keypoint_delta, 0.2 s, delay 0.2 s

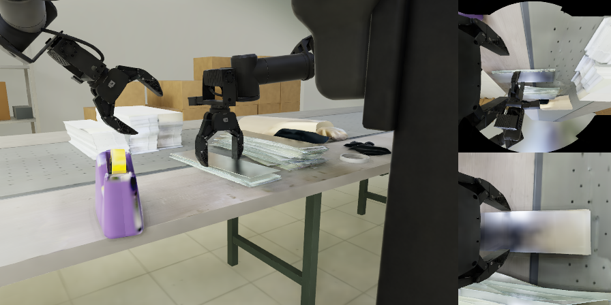R -20 249 928, 1 100 0, 79 -1 62, 101. L -188 100 847, 63 62 47, 50 -78 37, 108. Camera 254, 0 22 98, 100 0 0

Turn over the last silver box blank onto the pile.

R500500500509500506491500493 L500500499501499502495505498
